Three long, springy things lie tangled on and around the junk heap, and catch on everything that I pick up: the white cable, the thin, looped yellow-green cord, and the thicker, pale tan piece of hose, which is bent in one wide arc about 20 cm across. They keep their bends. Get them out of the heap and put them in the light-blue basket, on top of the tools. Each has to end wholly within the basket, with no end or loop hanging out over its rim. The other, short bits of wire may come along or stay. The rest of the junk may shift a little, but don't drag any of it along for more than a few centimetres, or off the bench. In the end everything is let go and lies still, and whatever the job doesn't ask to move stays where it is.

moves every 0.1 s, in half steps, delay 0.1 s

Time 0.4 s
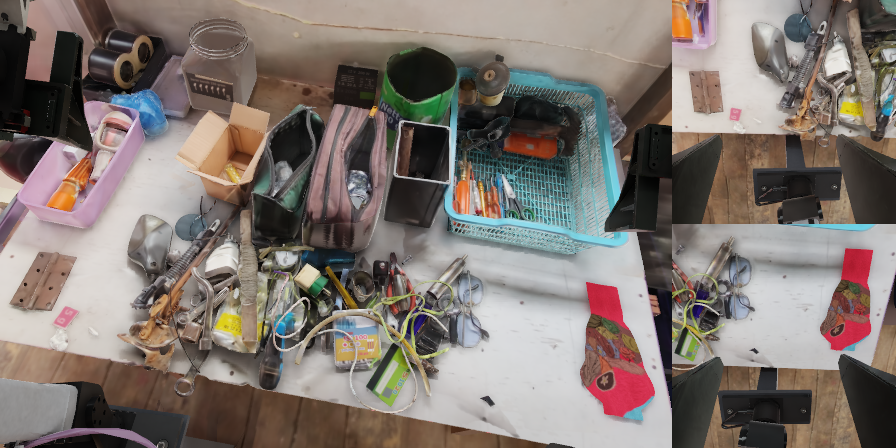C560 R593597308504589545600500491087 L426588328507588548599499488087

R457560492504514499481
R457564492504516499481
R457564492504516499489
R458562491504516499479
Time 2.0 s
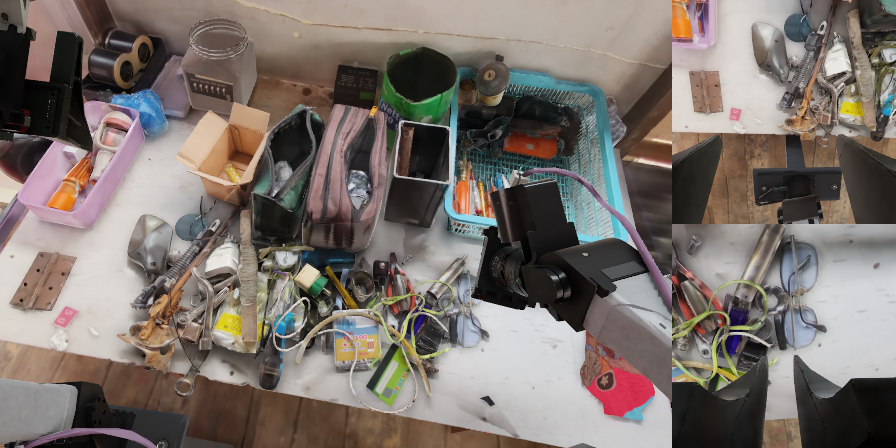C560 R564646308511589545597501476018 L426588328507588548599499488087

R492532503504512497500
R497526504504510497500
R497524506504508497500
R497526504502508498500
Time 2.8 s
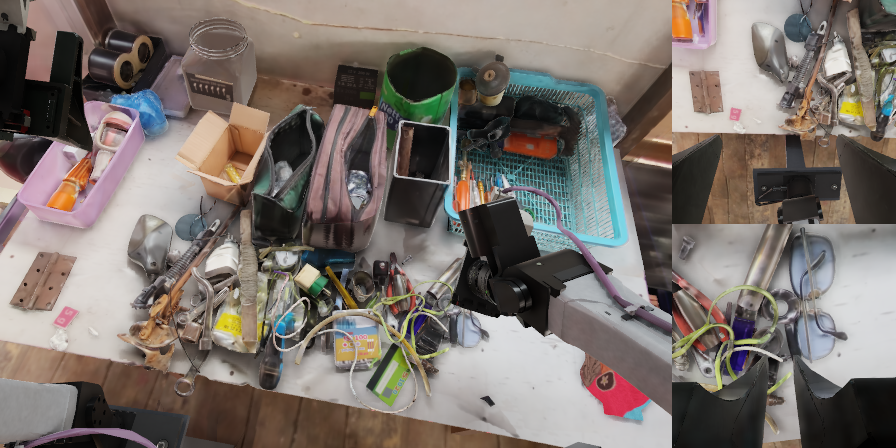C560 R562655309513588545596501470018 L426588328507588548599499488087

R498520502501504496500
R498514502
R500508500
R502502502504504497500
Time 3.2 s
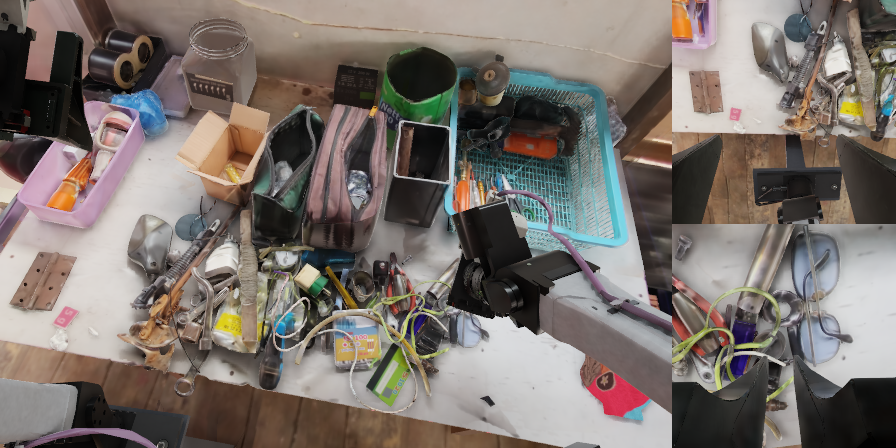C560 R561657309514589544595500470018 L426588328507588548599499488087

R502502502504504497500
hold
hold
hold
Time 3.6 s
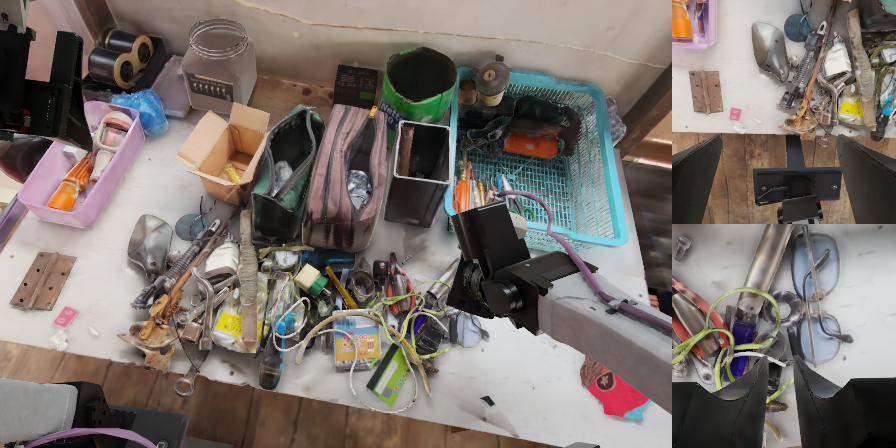C560 R561657309514588545595500469018 L426588328507588548599499488087

hold
hold
hold
hold
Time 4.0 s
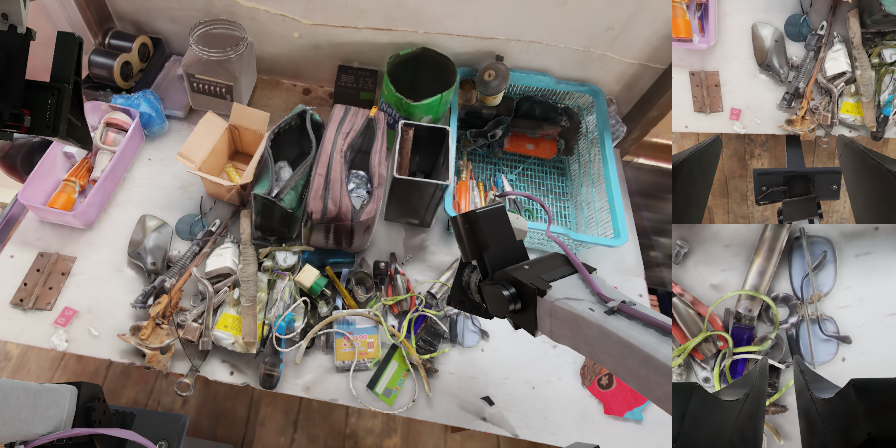C560 R562657309516588545595500468018 L426588328507588548599499488087

R499524510
R500544518
R505546509498500498500
R510544503
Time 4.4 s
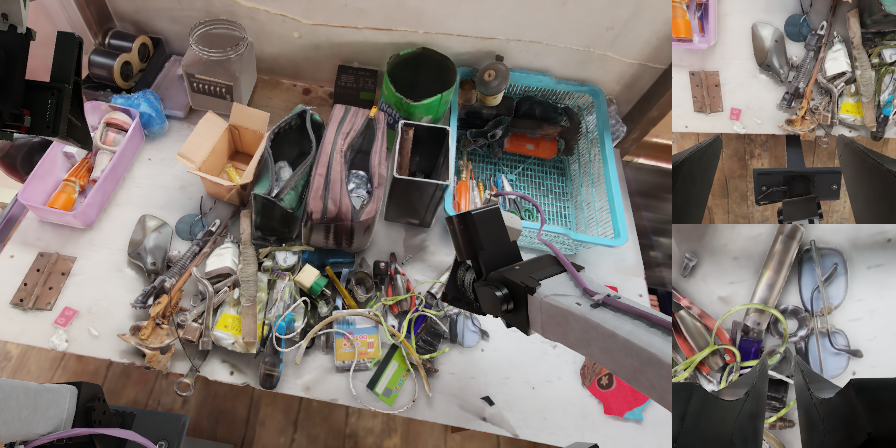C560 R561662312515587547595501468018 L426588328507588548599499488087

R509534509
R509534509
R513532504496500497500
R513526504
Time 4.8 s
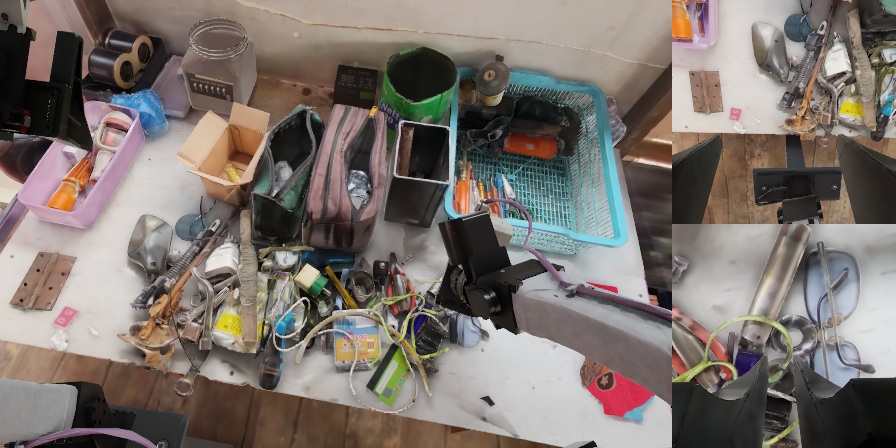C560 R560668313515587547595501468018 L426588328507588548599499488087

R512518502
R514516502
R515516504
R515520504
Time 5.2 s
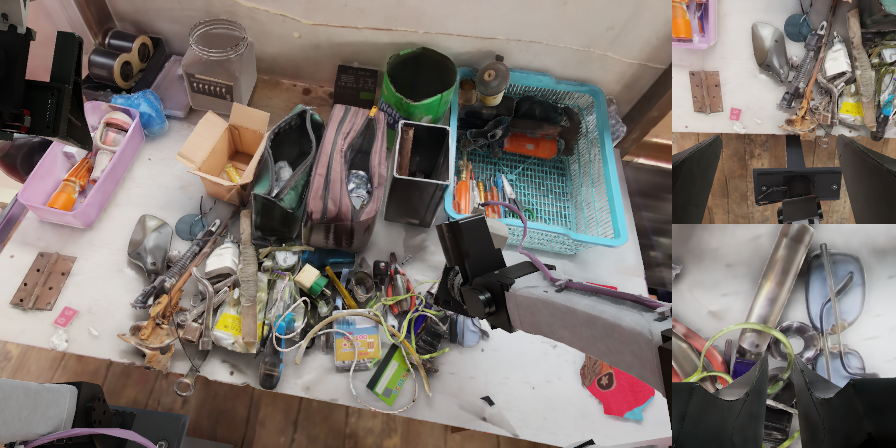C560 R560670314515587547595501468018 L426588328507588548599499488087

R513520504
R512516500
R512510500
R512506500
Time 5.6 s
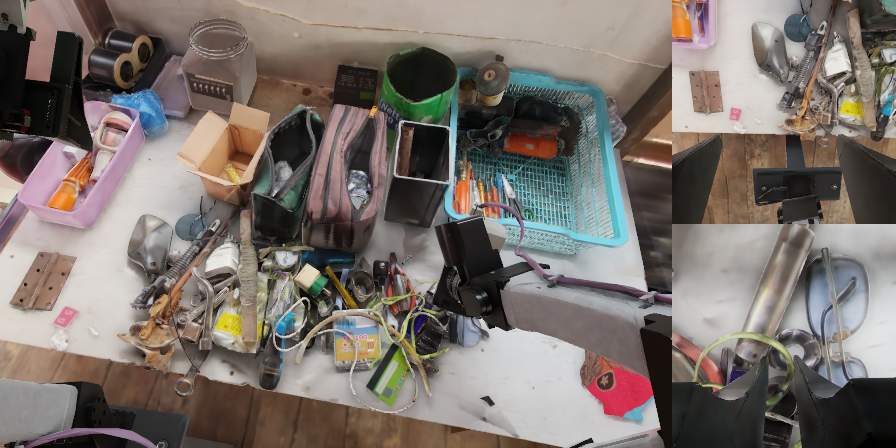C560 R561672315516587547595500468018 L426588328507588548599499488087

R512504500
R510504501
R510504499
R506504499
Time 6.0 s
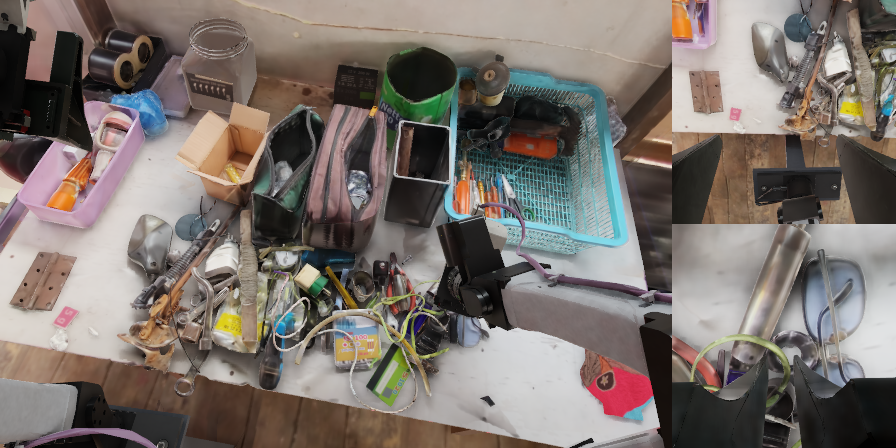C560 R562672315516587547595500468018 L426588328507588548599499488087

hold
hold
hold
hold
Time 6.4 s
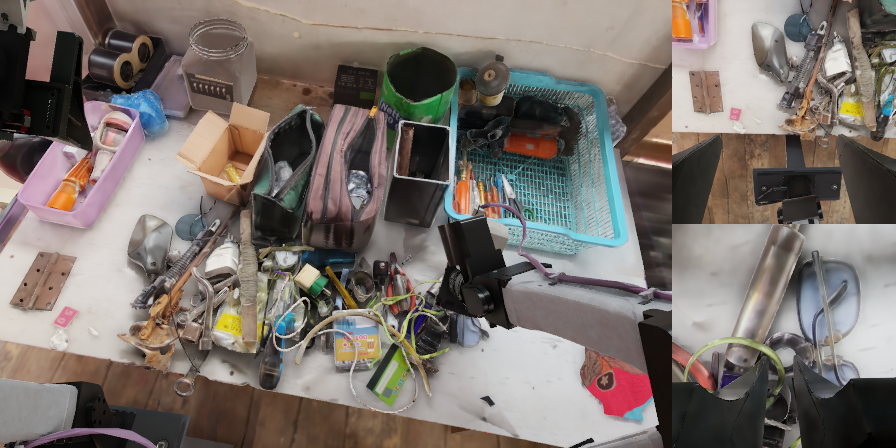C560 R562673315517587546595499468018 L426588328507588548599499488087

hold
R498500500500500502481
R498500500500500500481
R498500500500500500494
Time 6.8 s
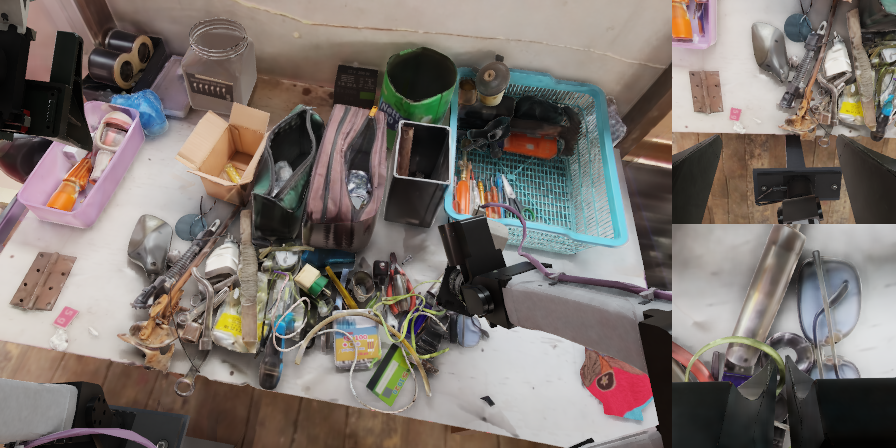C560 R562673315516587546595499468003 L426588328507588548599499488087

hold
hold
hold
hold
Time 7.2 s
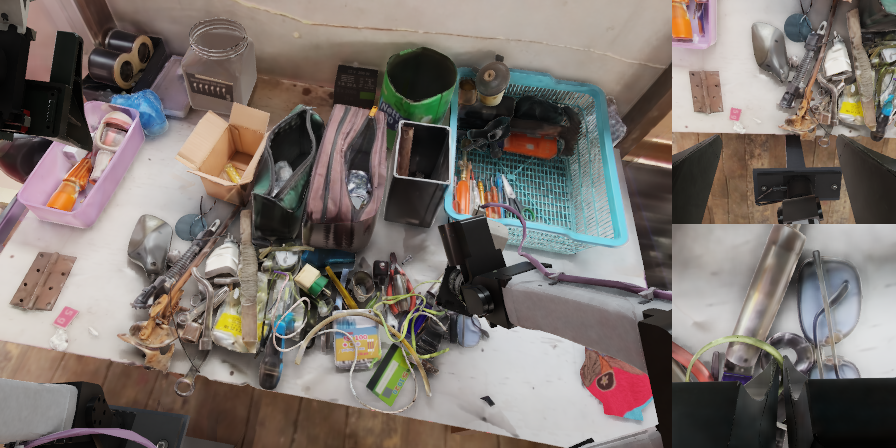C560 R562673315516587546595499468003 L426588328507588548599499488087

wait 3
R500492500
R500486500
R498474502
R497460506
R494440517510500503497
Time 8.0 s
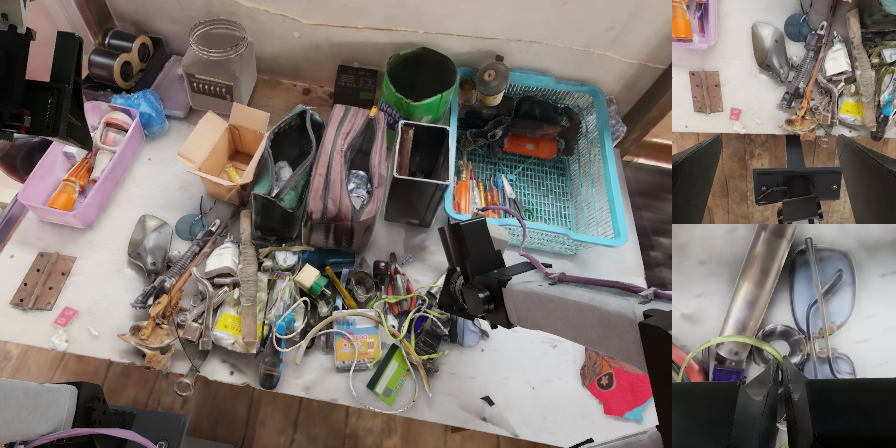C560 R563673312518589542595496468003 L426588328507588548599499488087

R490422528515500504497
R488404532517500506497
R488392530517500506497
R488386528517500506497
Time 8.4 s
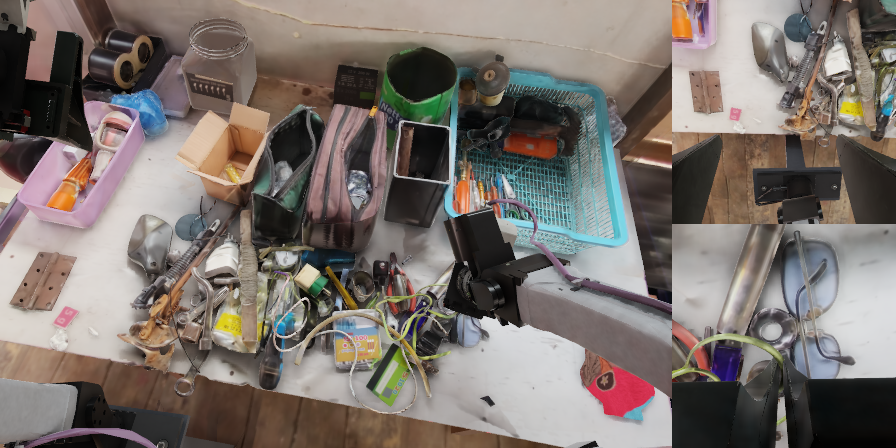C560 R564663311518589542595496468003 L426588328507588548599499488087

R486384528519500506497
R485386526519502506497
R485386524517502506497
R485384522517500506497
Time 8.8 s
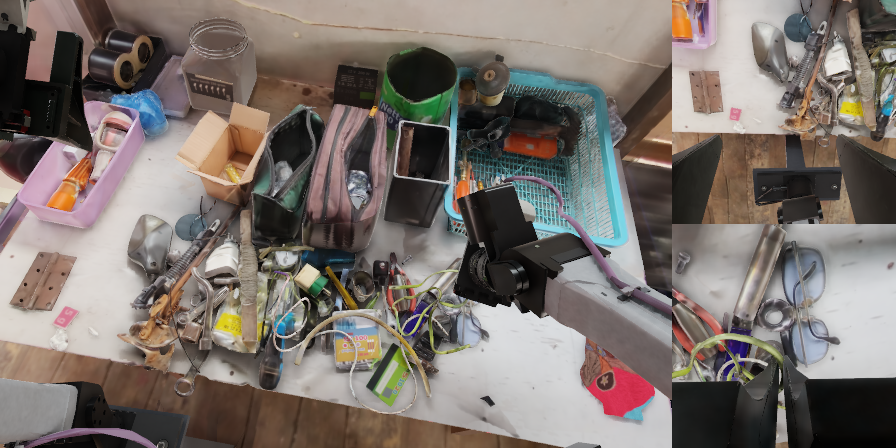C560 R563649311517589543595497468003 L426588328507588548599499488087

R485382520519500506497
R484382518519500506497
R486382516519500506497
R488384516517502506497
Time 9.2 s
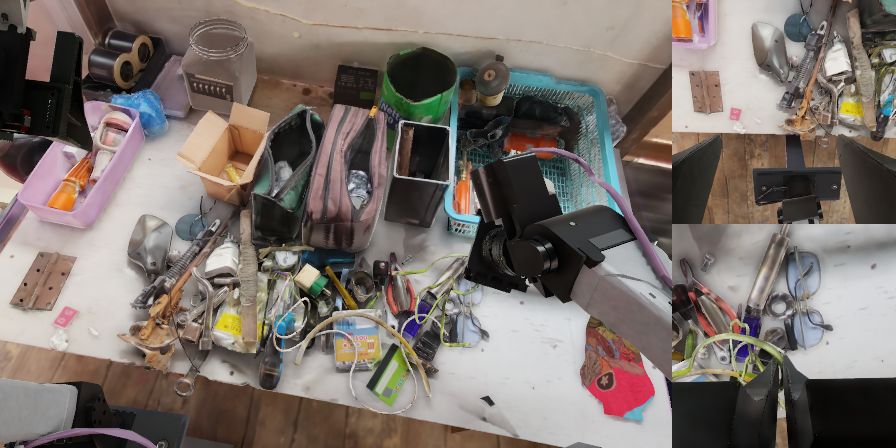C560 R562635312516588545595499469003 L426588328507588548599499488087

R490384513517502504497
R487382512519502504497
R489384512519502504497
R491384509517502504497
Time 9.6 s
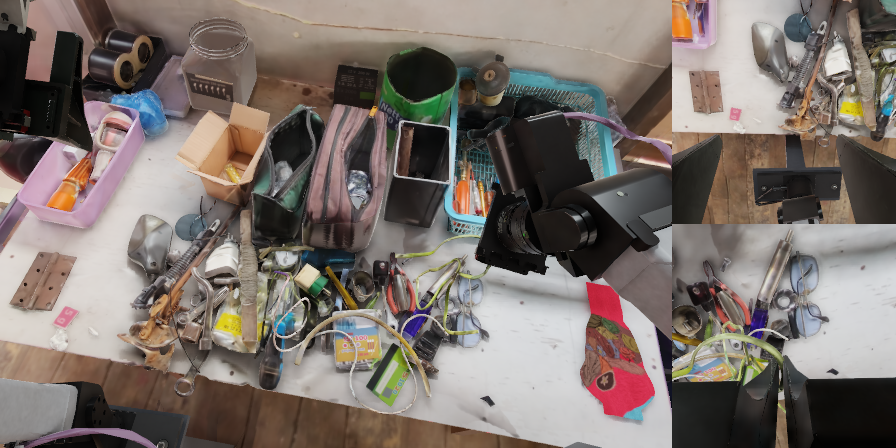C560 R561620312515587547595500469003 L426588328507588548599499488087

R493386509517502504497
R493392511515502504497
R495398509512502502497
R495400509512502502497
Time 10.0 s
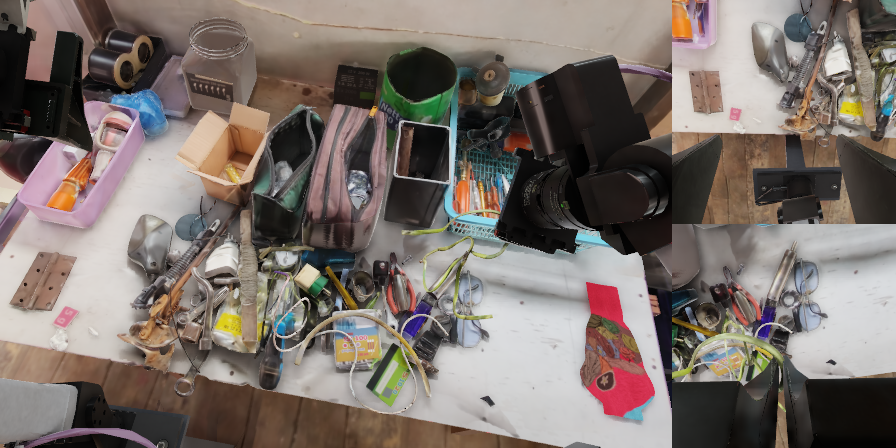C560 R560604312514586550595503469003 L426588328507588548599499488087

R495398509512502502497
R495426509512502500497
R495456509510502501497
R498480502506502499497
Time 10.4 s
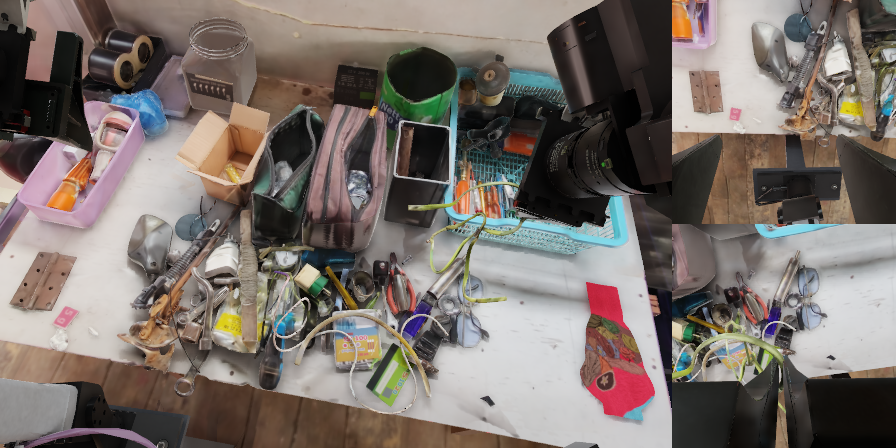C560 R559593313513584552595504469003 L426588328507588548599499488087

R500484502506502499497
R500482502508502501497
R500482502508502501497
R500482502506502501497
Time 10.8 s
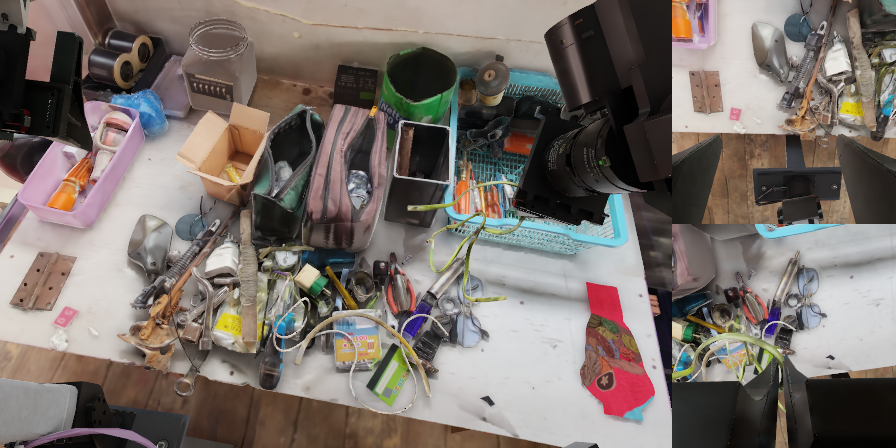C560 R559593313514584552595504469003 L426588328507588548599499489087

R502484500
R502490500
hold
hold
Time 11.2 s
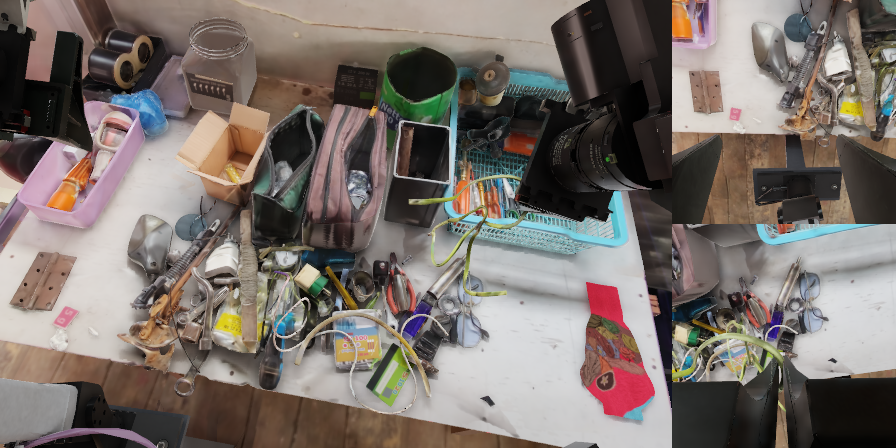C560 R559591314514583554595505468003 L426588328507588548599499489087

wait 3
R517494518502500500497
R533490536504500497497
R546492558
R550502572499496496497
R549512576495494495497
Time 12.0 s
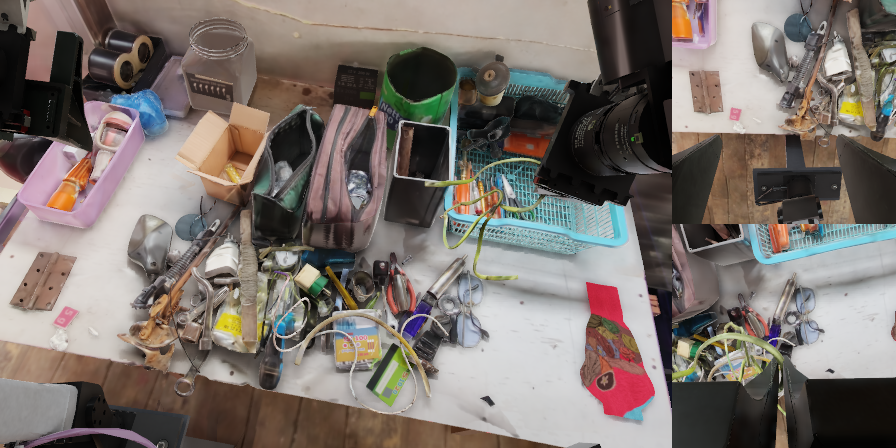C560 R566588320516580557594506465003 L426588328507588548599499489087

R548518574495492495497
R549516576497492496497
R550516574497492496497
R548520574498492498497
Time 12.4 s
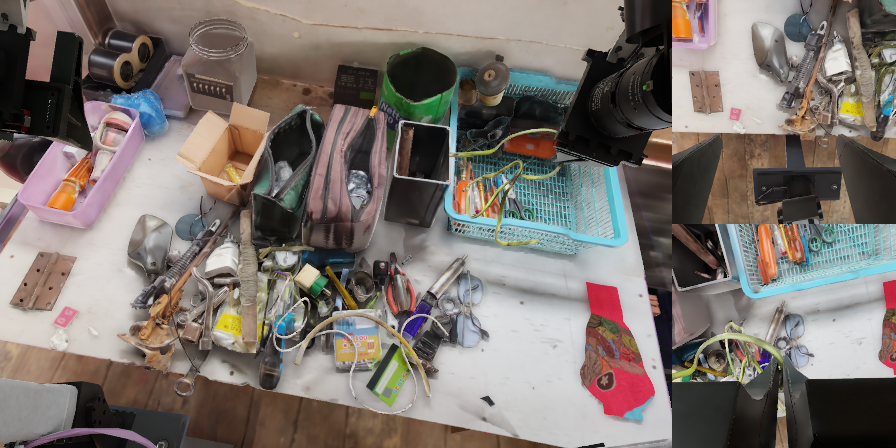C560 R575589332519580557594503465003 L426588328507588548599499489087

R551524576498492498497
R550528574498492498497
R550532574497492496497
R552536574497494496497
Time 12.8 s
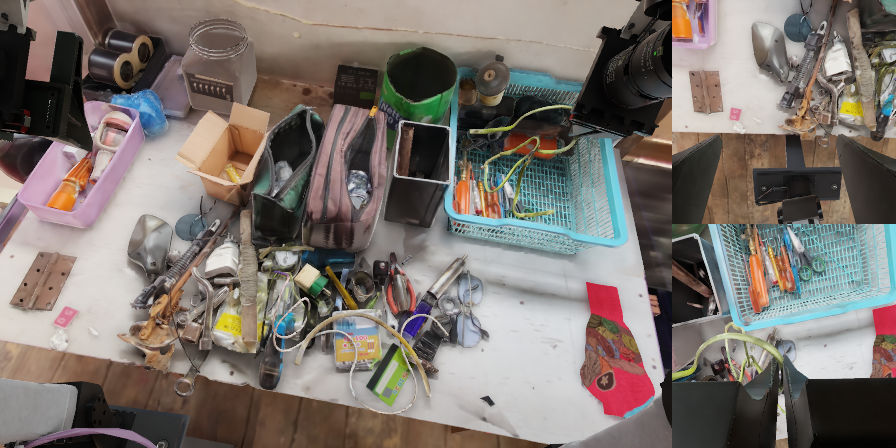C560 R584591344521578559594501465003 L426588328507588548599499489087

R552536574498494498497
R554542571496496499497
R554546569496496499497
R554550569496496497497
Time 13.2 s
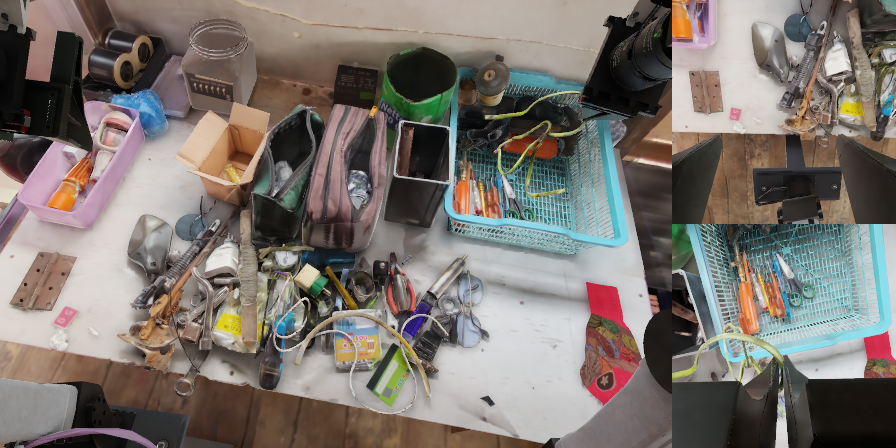C560 R592595355523578558593499464003 L426588328507588548599499489087

R553558567496496497497
R553562565497498496497
R553566562
R552572556494498497497
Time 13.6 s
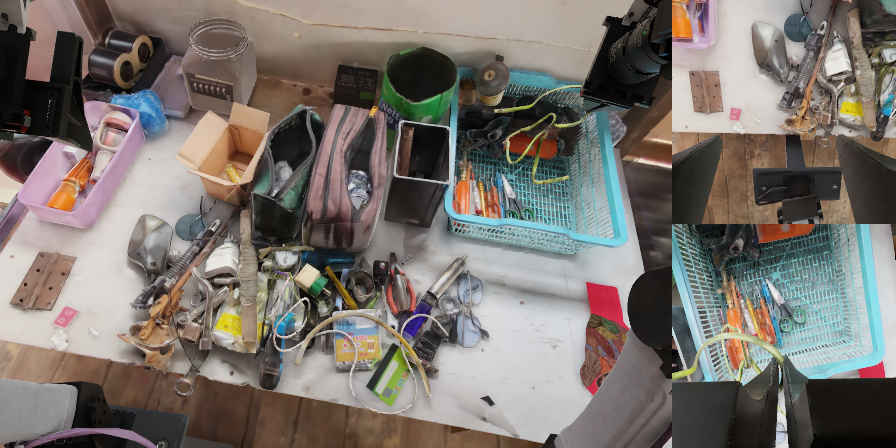C560 R600602365526577558593496463003 L426588328507588548599499489087

R552578554494498497497
R549582552494500497497
R548588544494500497497
R550590540494500497497
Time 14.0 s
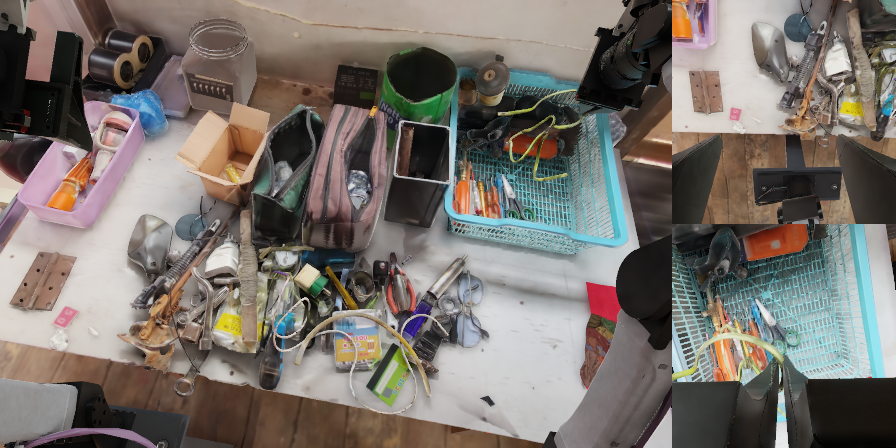C560 R606612373529576558592494462003 L426588328507588548599499489087

R549596532492500497497
R545618522486500498497
R543636516482502500497
R540640511480502501497
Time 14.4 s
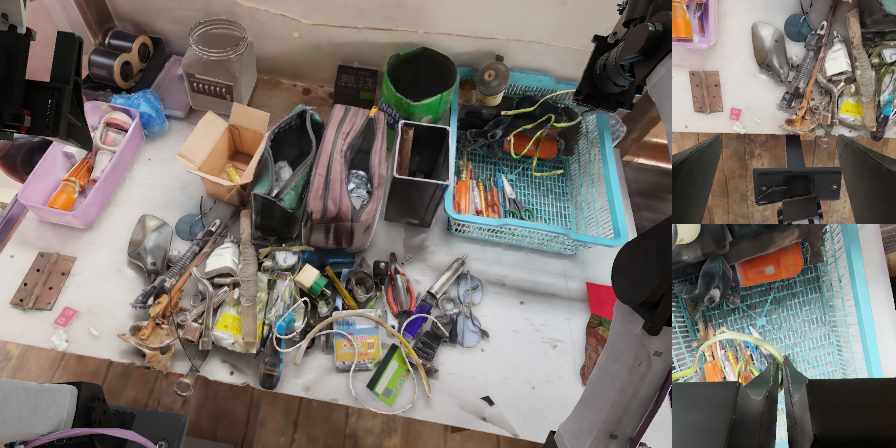C560 R612620380531574560592494461003 L426588328507588548599499489087

R539638507482502500497
R539636503484502500497
R538636499484502498497
R538640495482502498497
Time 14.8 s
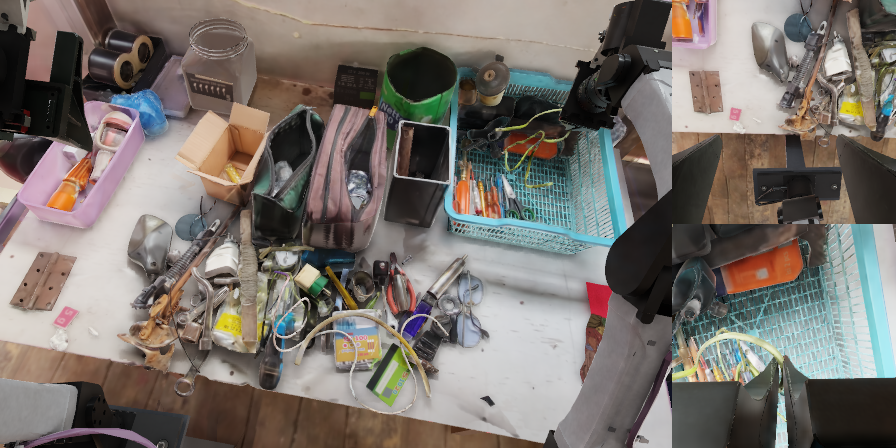C560 R616634384532575558591492460003 L426588328507588548599499489087

R537642491480502499497
R537642489480502501497
R539640487482504500497
R537632487482504498497
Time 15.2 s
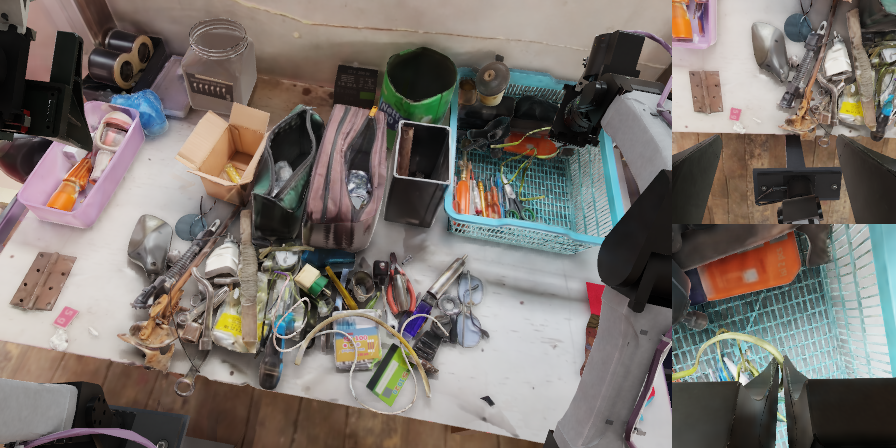C560 R619649386533576556591490459003 L426588328507588548599499489087

R534622483482502498497
R530612484484502500497
R524586483486500500497
R524576483488502502497
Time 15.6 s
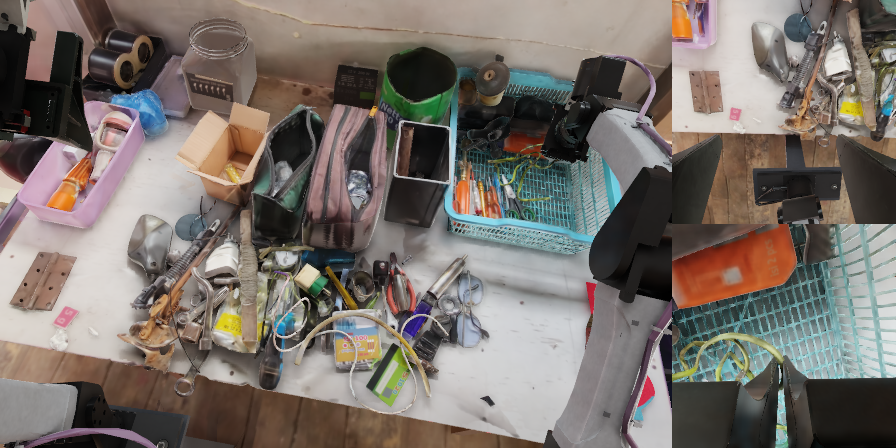C560 R622660386535578552590488458003 L426588328507588548599499489087

R522570487490500501497
R522570487490500501497
R522570487488500502497
R523564489490500501497
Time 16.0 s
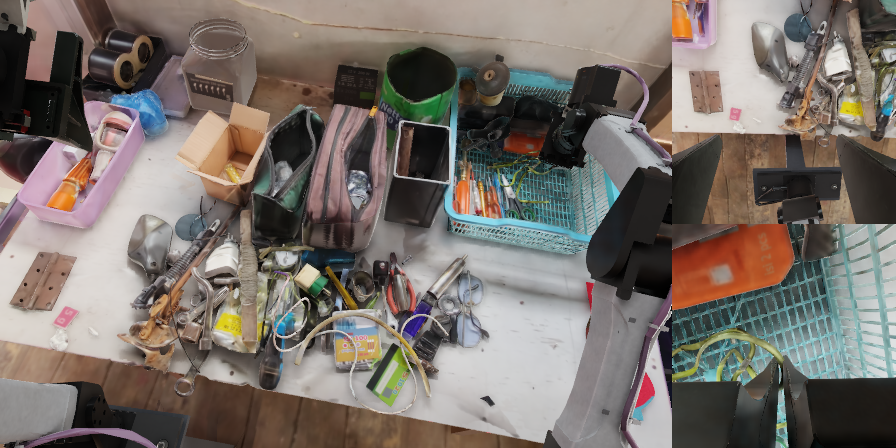C560 R623665386535579551590487458003 L426588328507588548599499489087

R523556493492500499497
R523550493494500499497
R524546497
R524540495
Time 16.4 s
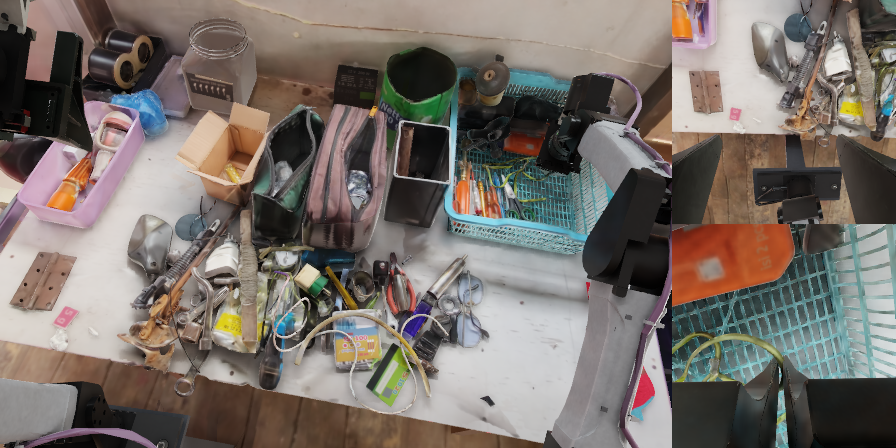C560 R624668386535579550590486458003 L426588328507588548599499489087

R521538493
R521534491
R519532493
R519532491
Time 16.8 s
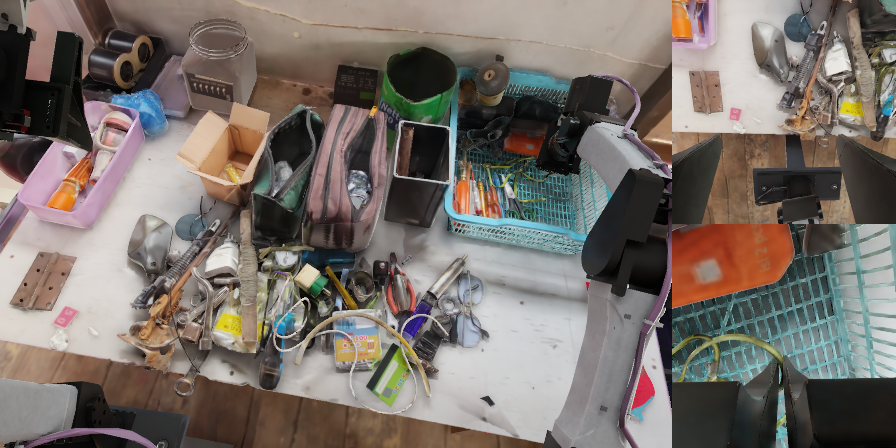C560 R625670386535579550590486458003 L426588328507588548599499489087

R517530492
R509518495
R502506500
R496498503
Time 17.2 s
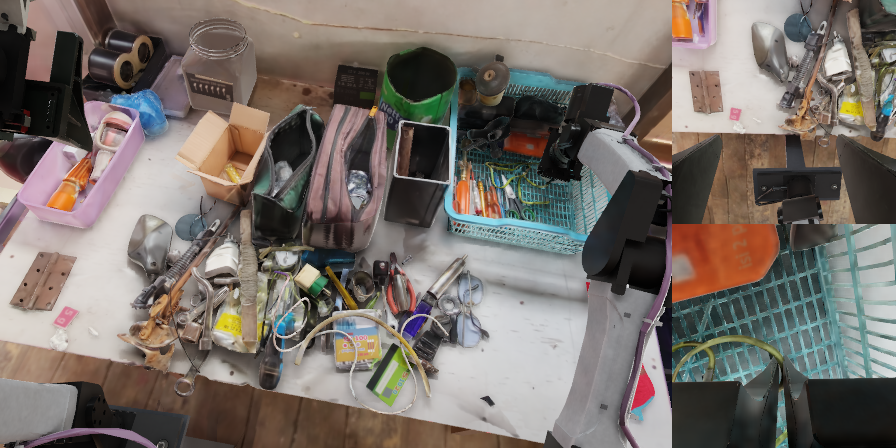C560 R627674384536581547590485458003 L426588328507588548599499489087

R496496503
R496498503
R496498501
R496498503
R496498501
R496498501
R496498501
R496498501
R496498501
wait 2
R498498500500500502525
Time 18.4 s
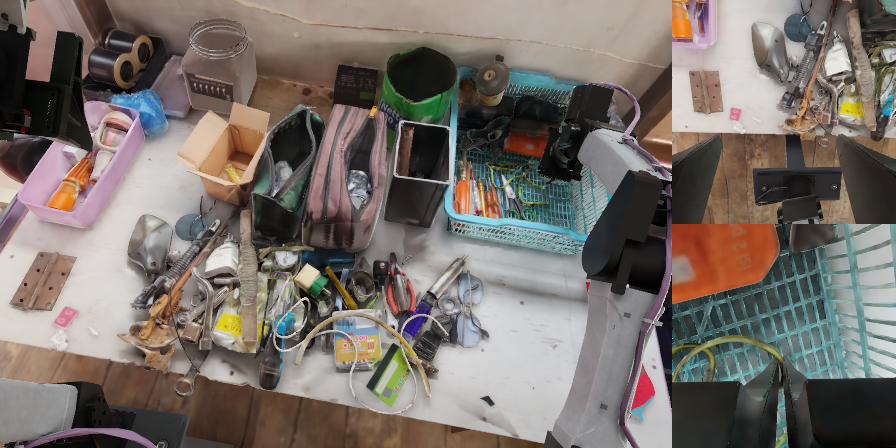C560 R627674385536580548590485458003 L426588328507588548599499489087

R498498500500500500525
R498498500500500500519
hold
hold
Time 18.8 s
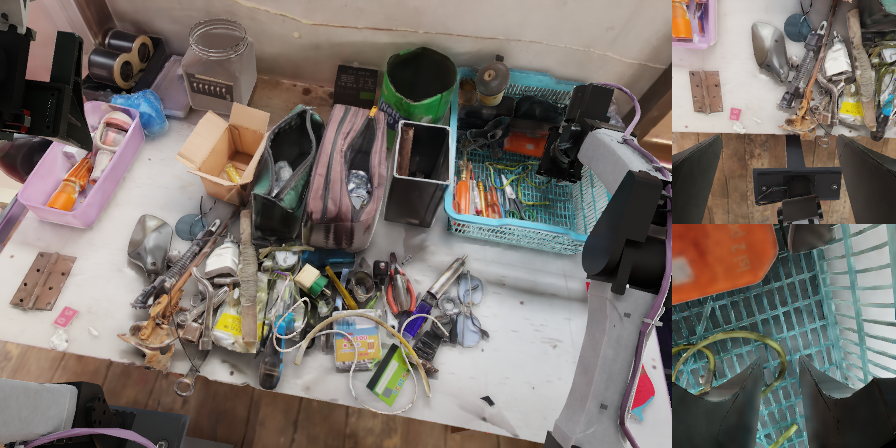C560 R627673385536580548589484458027 L426588328507588548599499489087

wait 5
R486478488496494503500
R470454476494486503500
R457436465492480503500
R451418466494474501500
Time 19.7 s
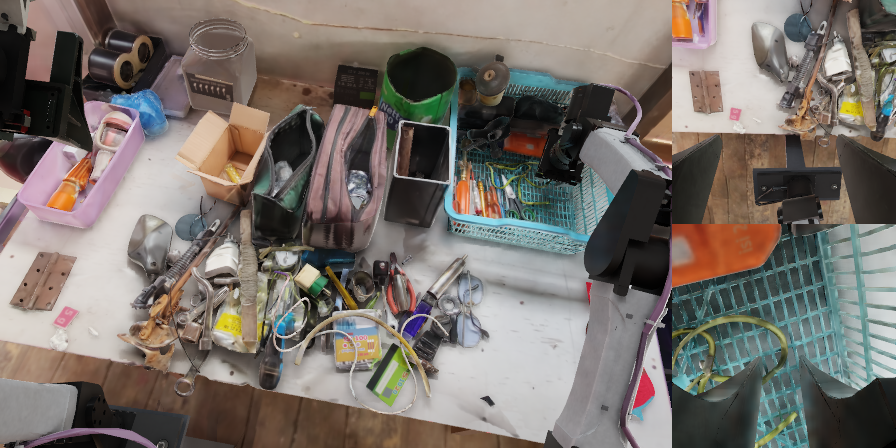C560 R625672380532584545591486462027 L426588328507588548599499489087

R434400460496468499500
R421394450494462499500
R411400437492458499500
R411406435492456499500
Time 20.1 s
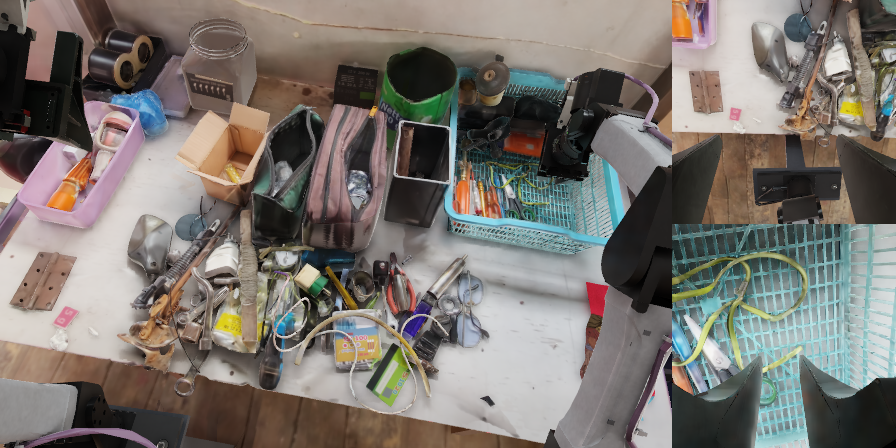C560 R614657373524586545596485477027 L426588328507588548599499489087

R419424436492460499500
R427440441492464499500
R434454444492466499500
R436460442492468499500
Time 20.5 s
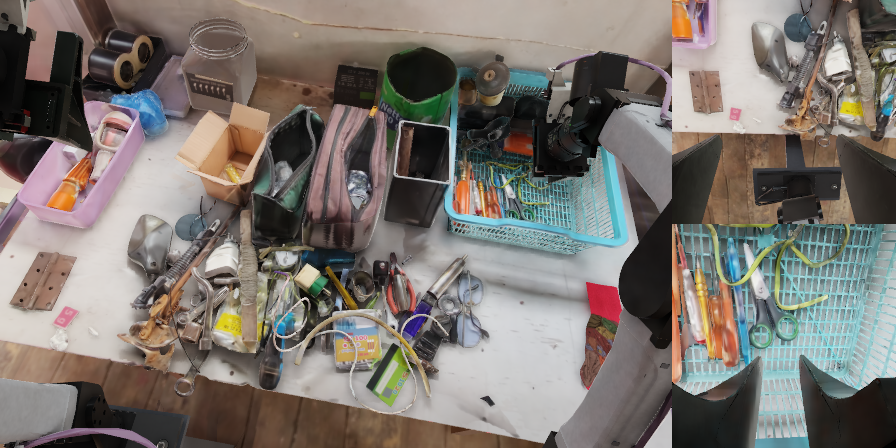C560 R602647363515589544599486496027 L426588328507588548599499489087

R433462440494468499500
R433460440494468499500
R433464438494468499500
R433468438494468499500
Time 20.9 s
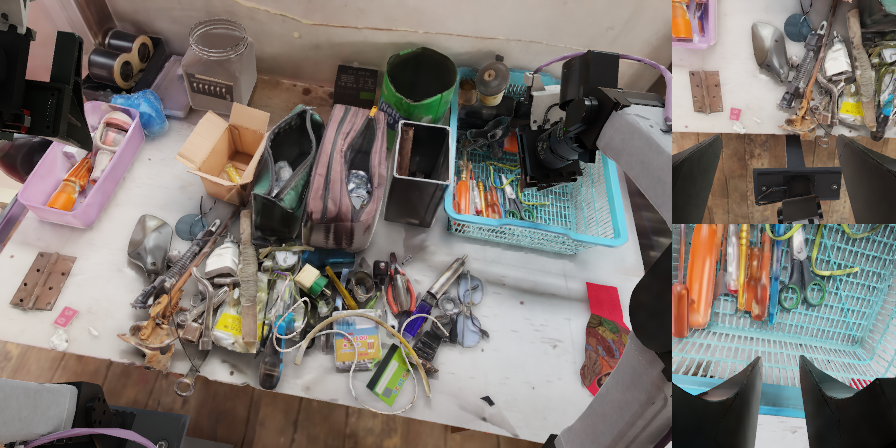C560 R591641354508591542598487511027 L426588328507588548599499489087

R433474436492470499500
R433480434492470499495
R433484434494470499495
R434488432494470499500
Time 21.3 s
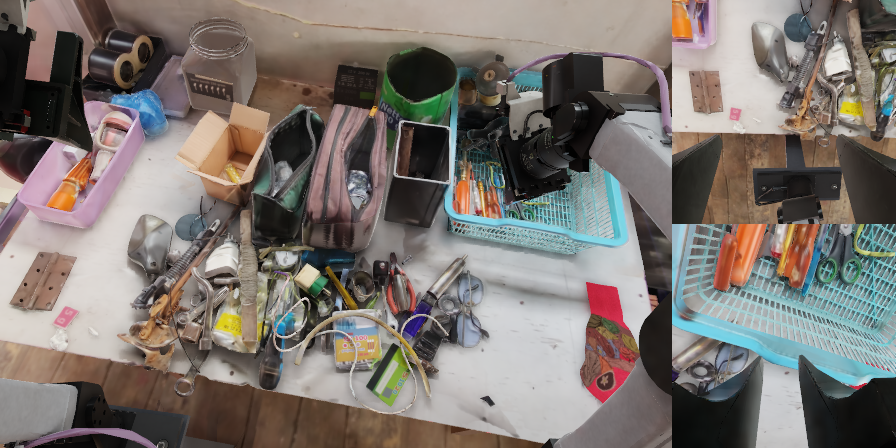C560 R580638344501593538596488526023 L426588328507588548599499489087

R434492432492470499500
R434496430492470499500
R436500432492470499500
R436504430492470499500
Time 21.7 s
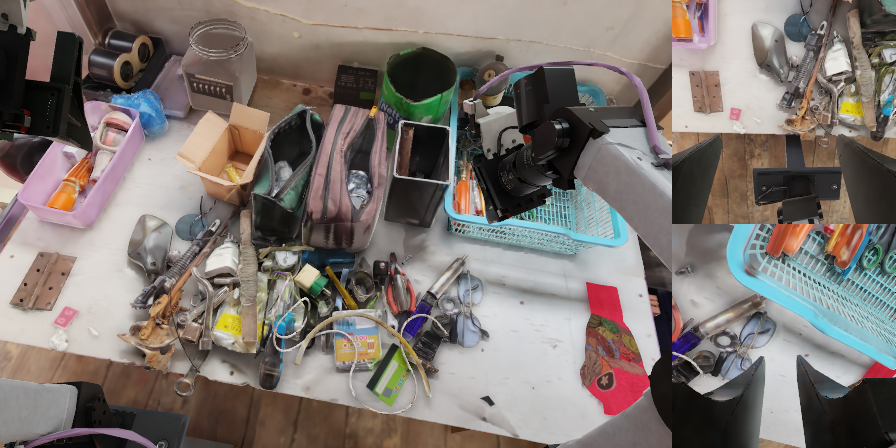C560 R569637334496594533591489541023 L426588328507588548599499489087

R438508430492470499500
R438512430490470499500
R438518430490472499500
R440522431490472499500
